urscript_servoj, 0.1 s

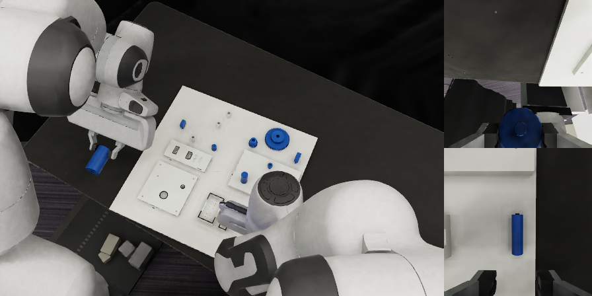R joints 13 15 18 -156 -17 167 86, 307 -27 62, -4 -1 -100, 11 -99 0, 34. L joints 11 21 8 -135 7 104 52, 292 378 109, -78 -10 -62, 13 -99 0, 32. Camera 37 -89 1035, 38 23 -89, 52 -86 0
servoj([0.2318, 0.2533, 0.3146, -2.7297, -0.2935, 2.9193, 1.5005]) # right
rq_move(144) # right
servoj([0.1886, 0.3579, 0.1349, -2.3545, 0.1142, 1.8141, 0.9020]) # left
rq_move(150) # left

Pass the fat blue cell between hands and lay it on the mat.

servoj([0.2318, 0.2528, 0.3146, -2.7308, -0.2949, 2.9207, 1.5019]) # right
rq_move(143) # right
servoj([0.2275, 0.4842, 0.1651, -2.3304, 0.1635, 1.9198, 0.9446]) # left
rq_move(255) # left
